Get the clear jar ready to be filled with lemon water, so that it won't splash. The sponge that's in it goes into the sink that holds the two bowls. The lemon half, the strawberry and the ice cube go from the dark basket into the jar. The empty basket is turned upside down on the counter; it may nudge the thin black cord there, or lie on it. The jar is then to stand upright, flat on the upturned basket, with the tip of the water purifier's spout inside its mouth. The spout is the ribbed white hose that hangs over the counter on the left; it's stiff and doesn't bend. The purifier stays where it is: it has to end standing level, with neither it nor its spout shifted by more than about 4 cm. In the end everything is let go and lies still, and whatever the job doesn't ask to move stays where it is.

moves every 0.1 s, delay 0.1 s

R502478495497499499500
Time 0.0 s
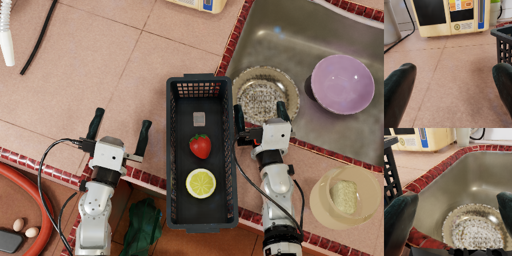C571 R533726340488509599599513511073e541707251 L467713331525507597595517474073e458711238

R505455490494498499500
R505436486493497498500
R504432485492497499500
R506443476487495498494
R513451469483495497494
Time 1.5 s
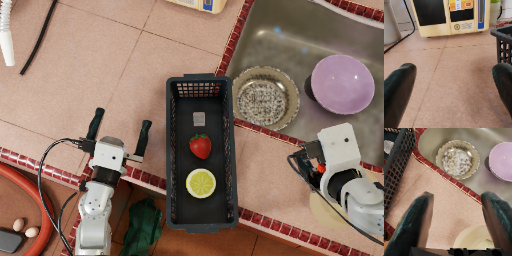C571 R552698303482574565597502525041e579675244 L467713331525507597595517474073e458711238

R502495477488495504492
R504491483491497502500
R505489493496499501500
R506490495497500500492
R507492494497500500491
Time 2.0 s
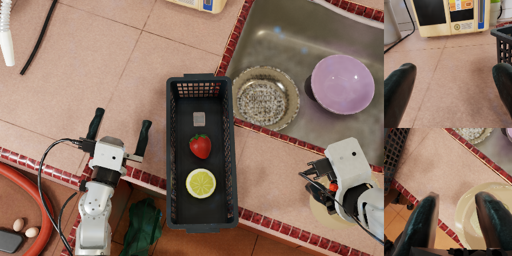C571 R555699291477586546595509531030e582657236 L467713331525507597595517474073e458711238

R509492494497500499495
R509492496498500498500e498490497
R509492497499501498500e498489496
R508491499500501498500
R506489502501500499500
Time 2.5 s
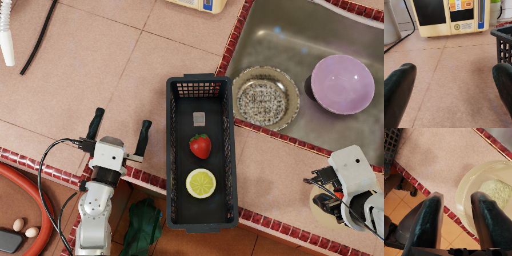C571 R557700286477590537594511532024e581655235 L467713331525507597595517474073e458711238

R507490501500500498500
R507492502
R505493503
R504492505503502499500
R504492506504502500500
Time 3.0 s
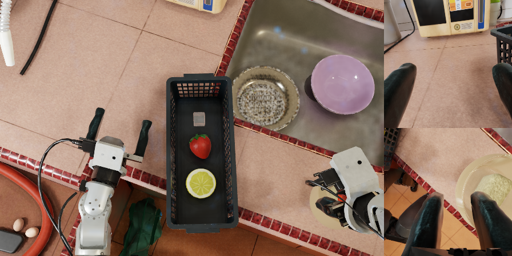C571 R558699284478591534594511533024e581653235 L467713331525507597595517474073e458711238

R503492506503501500500
R503492506503501500500e499495499
R503494505503501499500
R501495505503501500500
R500496504
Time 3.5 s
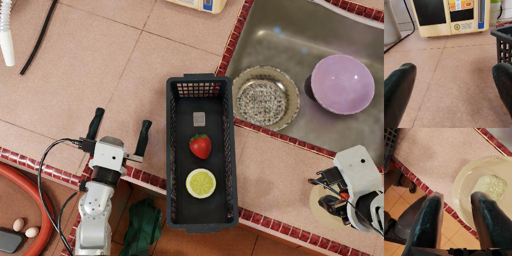C571 R559698285478591536594510532024e581653235 L467713331525507597595517474073e458711238

hold
hold
hold
hold
hold
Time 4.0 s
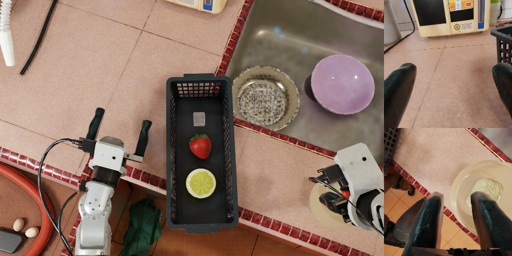C571 R559697286479590537594509532024e581654234 L467713331525507597595517474073e458711238

hold
R500506499507501503500
R501511498513501506500
R503510497511500503500
R508506500507501496500e500509487
R505507500503500496500e500495489
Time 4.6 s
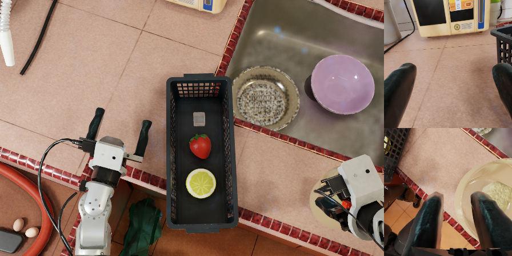C571 R558701285472584546594513532024e583667231 L467713331525507597595517474073e458711238

R501507502503500499500
R499504505505499499500
R500507502
R500510500e500500494
R501510499501500500500e500499494
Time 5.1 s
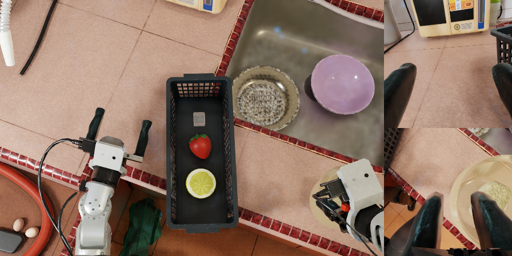C571 R559704286474583549594511532024e583667228 L467713331525507597595517474073e458711238

R500506500501500500486
R500501502502499500486
R500500501501499499492
hold
hold
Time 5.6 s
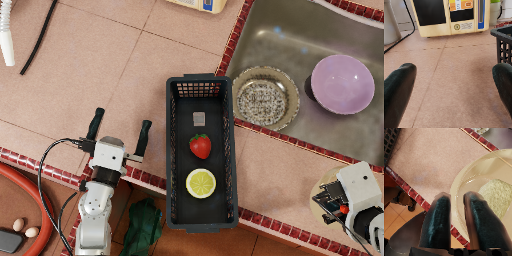C571 R559705285473582550594511532010e582667227 L467713331525507597595517474073e458711238

hold
hold
R500501500500500499490
R500501500500500500490
hold
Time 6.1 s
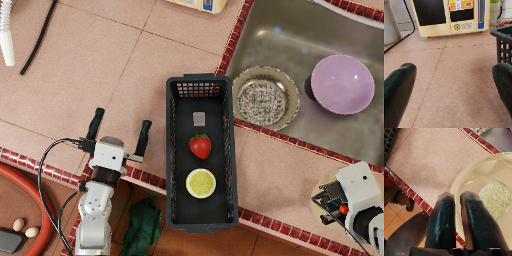C571 R559706286474582550594510532004e582667227 L467713331525507597595517474073e458711238

hold
hold
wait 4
R497489500500497500496
R495478501499494500496
R490481503500487500496
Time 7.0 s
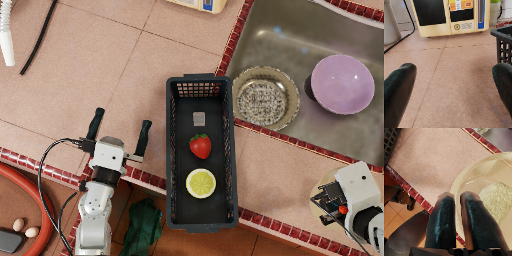C571 R559704285473583549593510534004e582666227 L467713331525507597595517474073e458711238

R485488505501483501496
R486497506502481499496
R485499506501479499496
R484499506502479499496
R485499507502479499496
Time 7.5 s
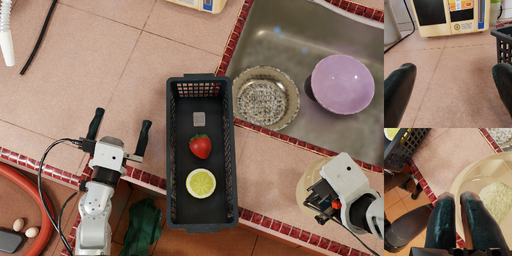C571 R552701286460583539580512558004e581658232 L467713331525507597595517474073e458711238

R485500506501479500496
R485500506501479500496
R484500506501480503496
R480497508502480505496e483481524
R478491513505480506496
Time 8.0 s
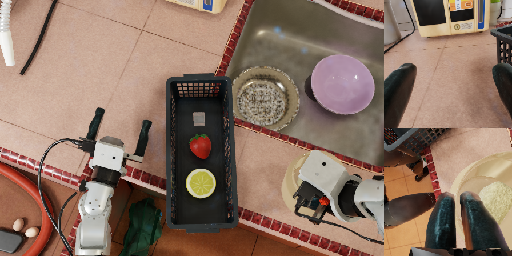C571 R548704286452585521558513581004e574641240 L467713331525507597595517474073e458711238

R477487516507478503496
R481491514506479501496
R484493513506482501496
R486492513507485501496
R490493513507490501496
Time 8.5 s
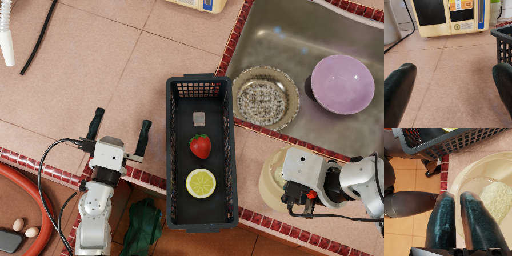C571 R541704287444583505532516593004e572643248 L467713331525507597595517474073e458711238

R494496511506495501496
R496498509505498500496
R497500508504499500496
R498501507503500500496
R500499506503501500516
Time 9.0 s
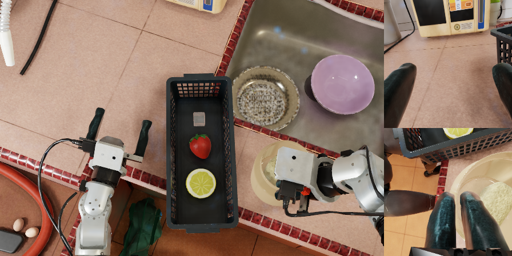C571 R539705289443582504525513596004e572646250 L467713331525507597595517474073e458711238

R501498505502501499516
R500498504502501500511
R500497503
R500497503
R500497503
